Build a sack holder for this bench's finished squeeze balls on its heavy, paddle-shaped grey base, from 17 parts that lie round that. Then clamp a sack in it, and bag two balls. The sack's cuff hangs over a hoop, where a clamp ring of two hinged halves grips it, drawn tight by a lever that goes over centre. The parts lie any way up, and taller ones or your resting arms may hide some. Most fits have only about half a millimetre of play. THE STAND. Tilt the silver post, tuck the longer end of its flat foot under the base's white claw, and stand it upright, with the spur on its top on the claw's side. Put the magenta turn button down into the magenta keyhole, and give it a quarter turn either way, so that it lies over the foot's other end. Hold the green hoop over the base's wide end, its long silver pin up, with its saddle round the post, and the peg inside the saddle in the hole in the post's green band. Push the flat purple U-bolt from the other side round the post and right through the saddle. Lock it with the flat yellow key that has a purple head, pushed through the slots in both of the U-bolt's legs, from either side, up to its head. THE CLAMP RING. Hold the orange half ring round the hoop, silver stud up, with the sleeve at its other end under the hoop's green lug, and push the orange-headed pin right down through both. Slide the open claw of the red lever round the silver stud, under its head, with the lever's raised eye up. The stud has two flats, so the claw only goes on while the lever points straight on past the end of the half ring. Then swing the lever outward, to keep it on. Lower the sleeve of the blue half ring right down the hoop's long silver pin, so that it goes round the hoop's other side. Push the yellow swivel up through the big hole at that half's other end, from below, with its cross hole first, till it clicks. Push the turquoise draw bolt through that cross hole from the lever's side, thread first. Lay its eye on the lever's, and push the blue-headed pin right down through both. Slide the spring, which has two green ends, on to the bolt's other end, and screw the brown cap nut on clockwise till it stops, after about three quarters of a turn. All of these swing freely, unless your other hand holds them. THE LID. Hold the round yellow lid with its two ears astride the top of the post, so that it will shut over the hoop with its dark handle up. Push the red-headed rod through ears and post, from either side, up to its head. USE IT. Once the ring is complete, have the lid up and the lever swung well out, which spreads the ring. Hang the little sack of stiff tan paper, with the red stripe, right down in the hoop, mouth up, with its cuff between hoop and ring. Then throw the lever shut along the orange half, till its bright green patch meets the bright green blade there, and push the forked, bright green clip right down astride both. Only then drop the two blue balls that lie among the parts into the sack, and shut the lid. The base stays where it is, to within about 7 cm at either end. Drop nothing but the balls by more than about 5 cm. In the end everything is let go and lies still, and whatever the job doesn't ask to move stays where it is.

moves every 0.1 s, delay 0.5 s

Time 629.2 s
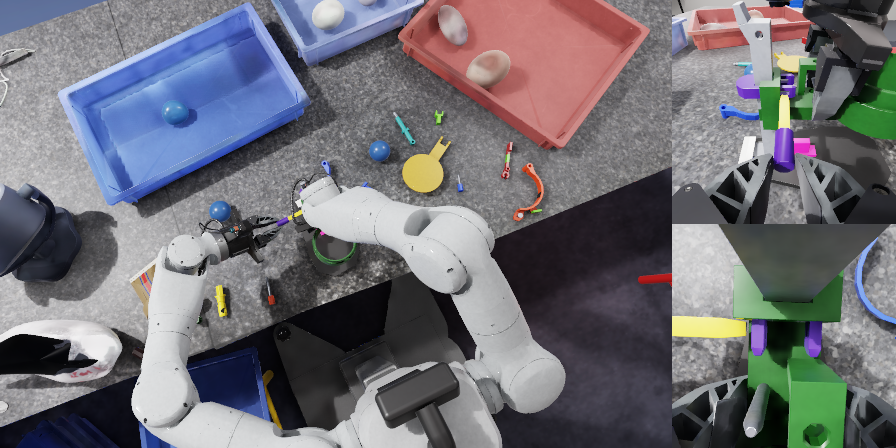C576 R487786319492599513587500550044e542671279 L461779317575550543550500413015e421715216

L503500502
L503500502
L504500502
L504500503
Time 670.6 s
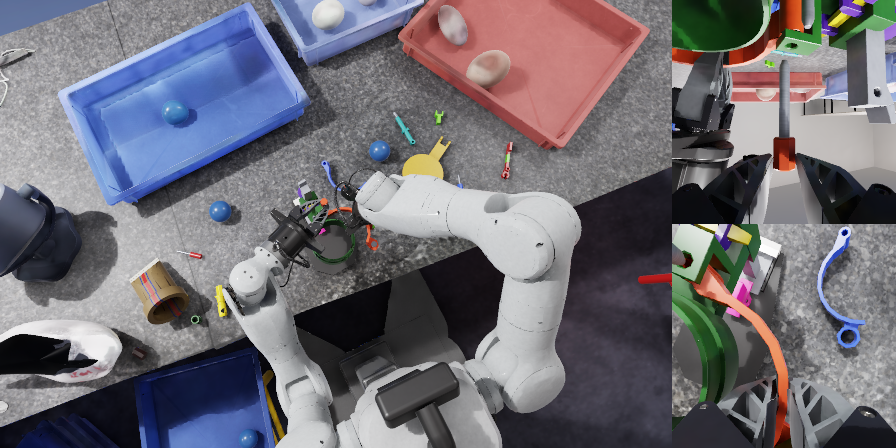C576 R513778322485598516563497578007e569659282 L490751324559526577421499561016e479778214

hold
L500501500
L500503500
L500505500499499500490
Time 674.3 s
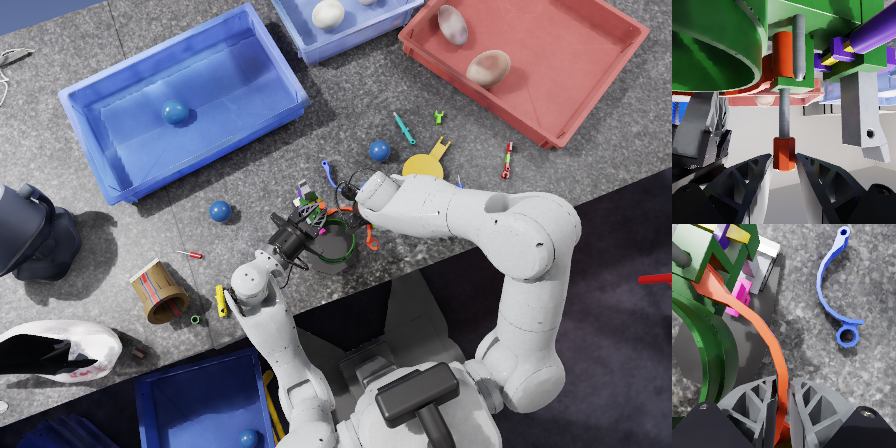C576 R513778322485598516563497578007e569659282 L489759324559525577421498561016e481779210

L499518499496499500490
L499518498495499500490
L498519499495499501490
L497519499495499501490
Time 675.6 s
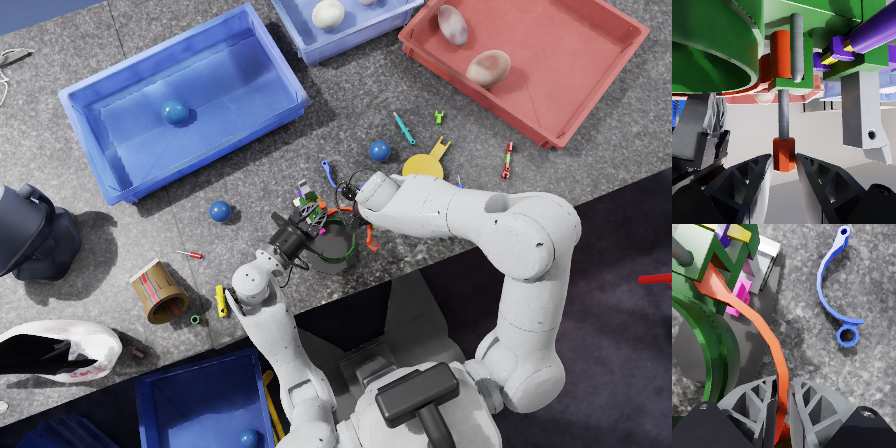C576 R513778322485598516563497578007e569659282 L490759324559523577421497561015e482779210

L498525499494499500490
L498526499494499500490
L498528499494499500490
L498529499494499500490
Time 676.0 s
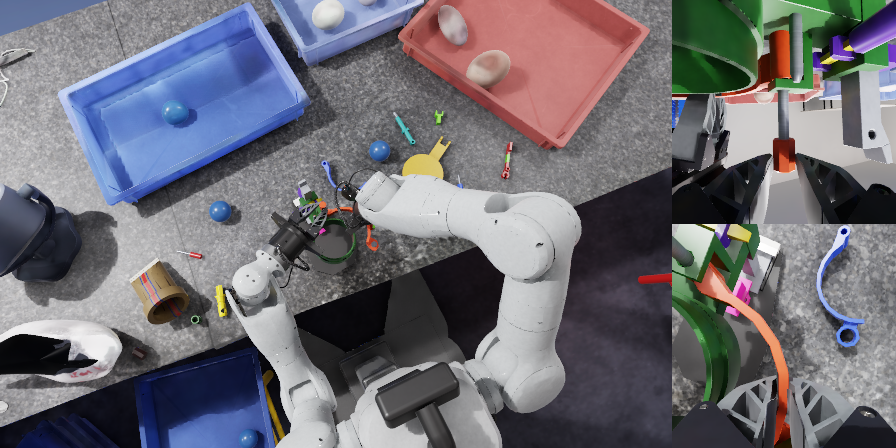C576 R513778322485598516563497578007e569659282 L490759324559523578421496561015e482779210

L498530499493499500490
L498530499493499500490
L498530499493499501490
L498529499493499501490
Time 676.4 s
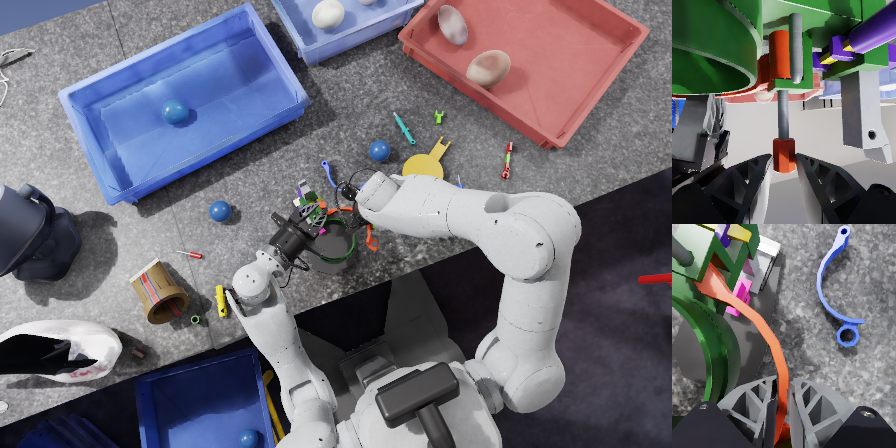C576 R513778322485598516563497578007e569659282 L490759324559522578421495561015e482779209

L498529499492499500490
L498529499492499500490
L498529499492499500490
L498529499493499501490
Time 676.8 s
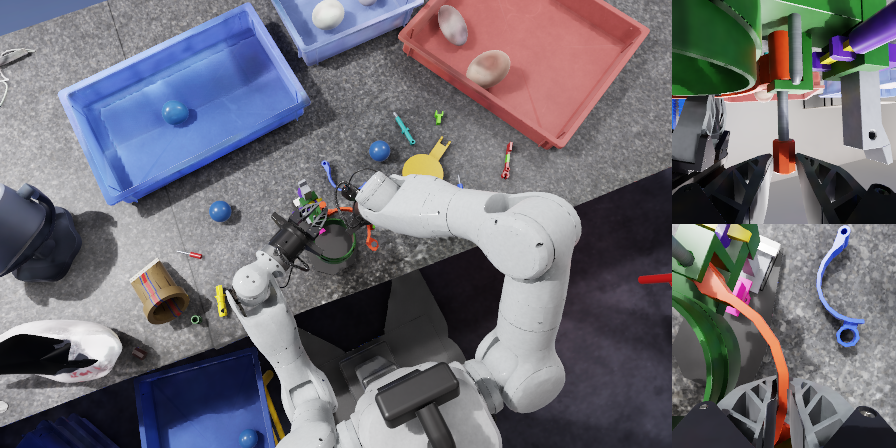C576 R513778322485598516563497578007e569659282 L490759324559521578421495561015e483779209

L498528499493499501490
L498528499493499501490e505501497
L498528499493499500490e505501497
L498528499493499500490
L498528499493499501490
L498528499493499501490
L498527498493499501490
L498527498493499501490
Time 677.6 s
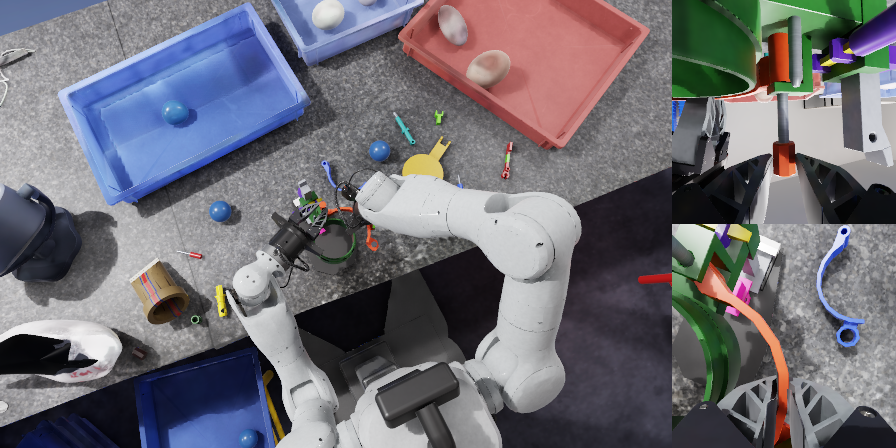C576 R513778322485598516563497578007e569659282 L490760324559521578421495561015e483779210

L498527499493499501490
L498527499493499501490
L498527499493499501490
L498527499493499501490
L498527498493499501490
L500500500500500500490
hold
L500499500
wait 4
L501505500
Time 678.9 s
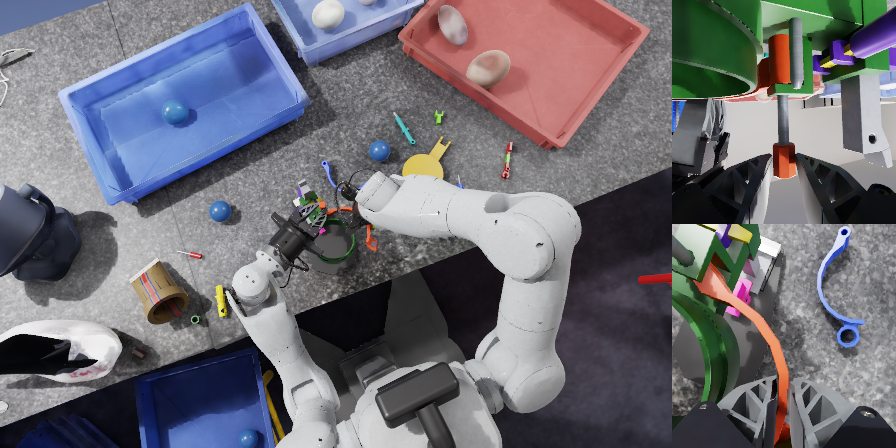C576 R513778322485598516563497578007e569659282 L490760324559521578421496561015e484779210

L501509500
L500512500
L500515500
L499515500
L499517499496499500490
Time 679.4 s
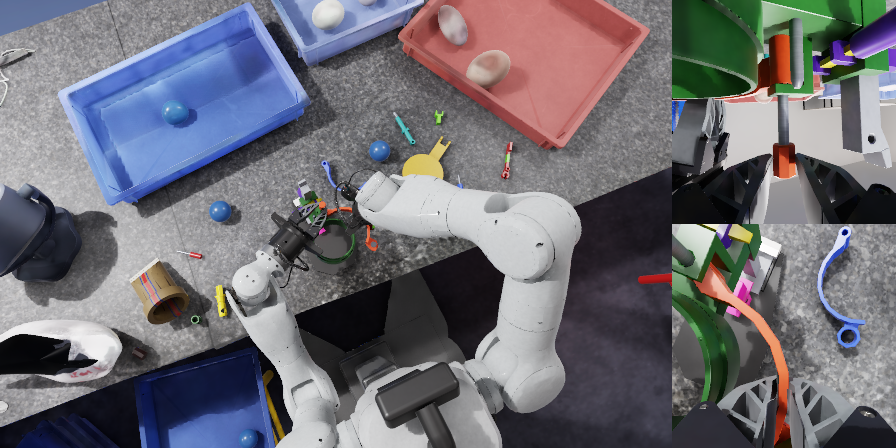C576 R513778322485598516563497578007e569659282 L490760324559522578421496561015e484779210

L499520499496499500490
L499522499496499500490
L499524499495499500490
L499525499495499500490
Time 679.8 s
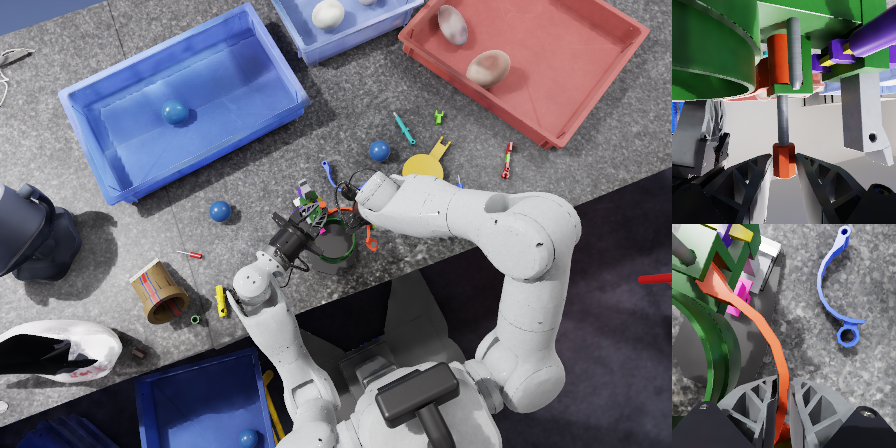C576 R513778322485598516563497578007e569659282 L490760325560520578422493562015e484779210

L499527499495499500490
L498528499494499500490
L498528499493499500490
L498529499493499500490
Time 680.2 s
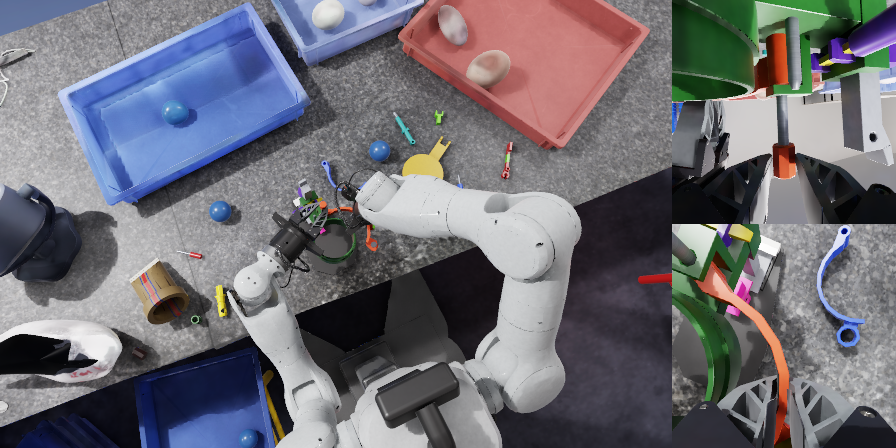C576 R513778322485598516563497578007e569659282 L490760325559519578421493561015e484779209

L498531499493499500490e506501497
L498532499493499500490e506501497
L498533499493499500490
L498533499493499500490
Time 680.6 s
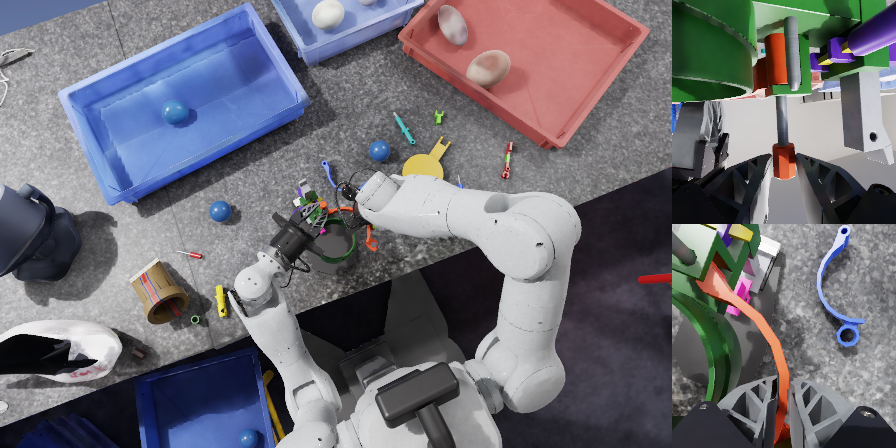C576 R513778322485598516563497578007e569659282 L490760325559518579421492561015e485779209

L498533500493499500490
L498533499493499500490
L499533497493499500490
L499533498493499500490
L499533499492499500490
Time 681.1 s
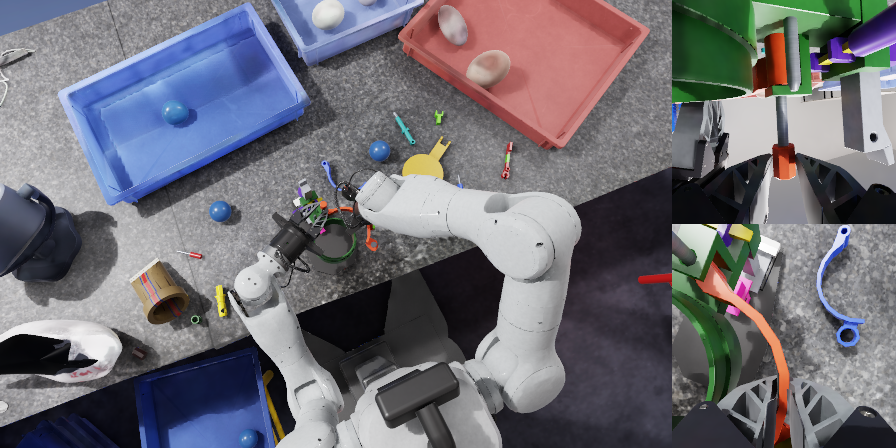C576 R513778322485598516563497578007e569659282 L490760325559517579421492561015e486779209

L498532499492499500490
L497532498493499500490
L497532498493499500490
L498532499492499500490
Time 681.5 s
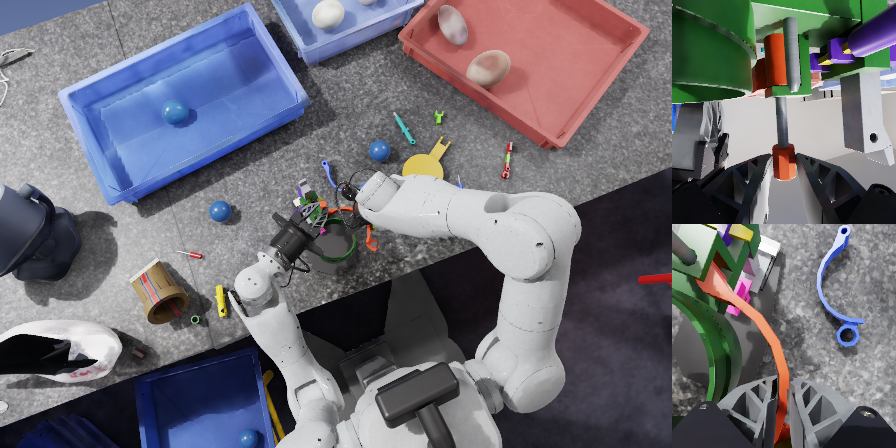C576 R513778322485598516563497578007e569659282 L490760325559517579421491561015e486779209

L498531499492499500490
L498531498492499500490
L498531498493499500490
L498531498493499500490
L498530498493499500490
L498530498492499500490
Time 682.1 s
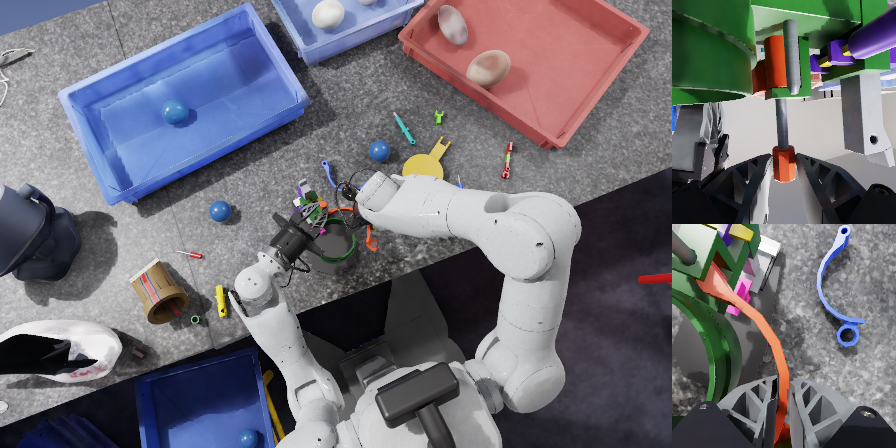C576 R513778322485598516563497578007e569659282 L490761325559517579421492561016e486779209

L498530498492499500490
L498530498493499500490
L498530498493499500490
L498529498493499500490
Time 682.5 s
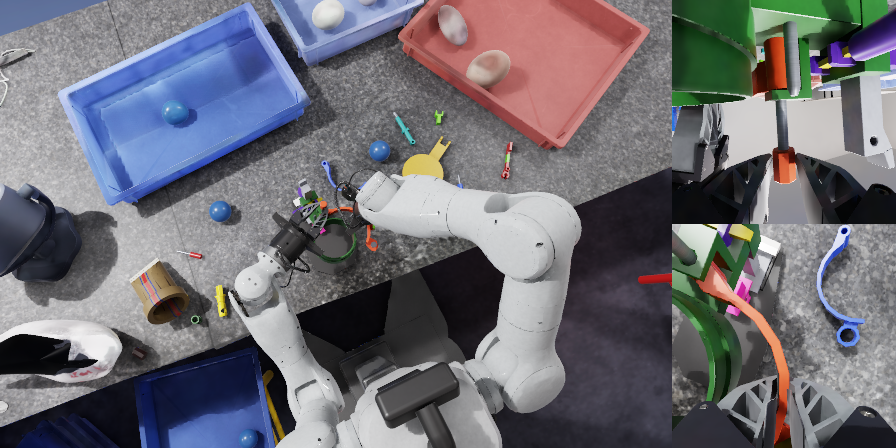C576 R513778322485598516563497578007e569659282 L490761325559517579421491561016e486779209

L498529498492499500490
L498529498492499500490
L498529498493499500490
L498529498493499500490
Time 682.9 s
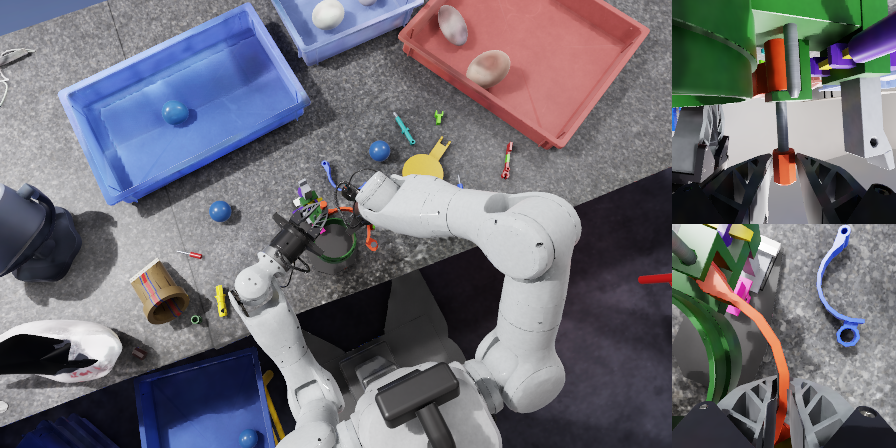C576 R513778322485598516563497578007e569659282 L490761325559517579421491561016e486779209

L498528498493499500490
L498528498493499500490
L498528498493499500490
L498528498493499500490
L498528498493499500490
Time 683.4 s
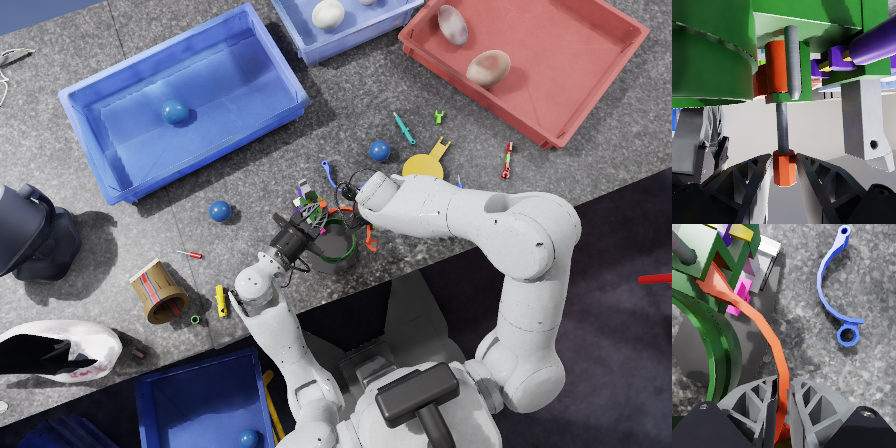C576 R513778322485598516563497578007e569659282 L490761325559517579421492561016e486779209

L498528498493499500490
L498527498493499501490
L498527498493499501490
L498527498493499500490
L498527498493499500490
L498527498493499500490
L498527498493499500490
L498527498493499500490
L498527498493499501490
L498527498493499501490
L498526498493499500490
L500500500500500500490
hold
L495504498
L495504498
L497504499
R502501501 L498504499
R502501501 L498504499
L498508500
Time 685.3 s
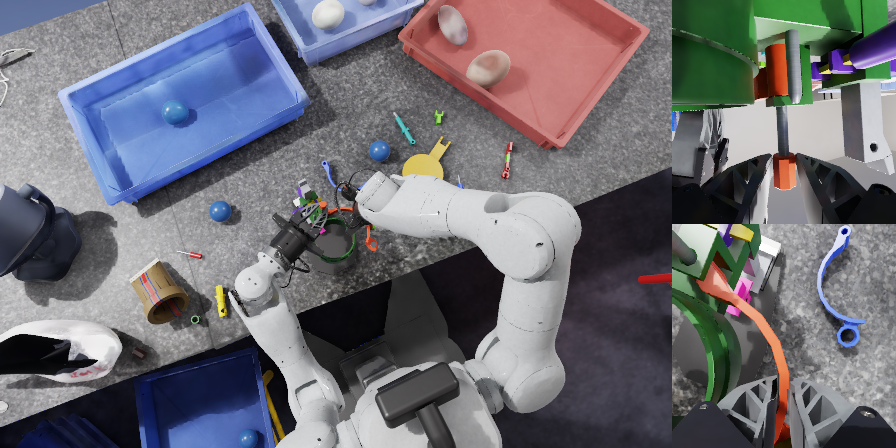C576 R513778322485598515563498578007e569659282 L490762325559518579421492561016e486779209

L498512500498499500490
L498516500497499500490
L498519500496499501490
L498518500496499501490
L498521500495499500490
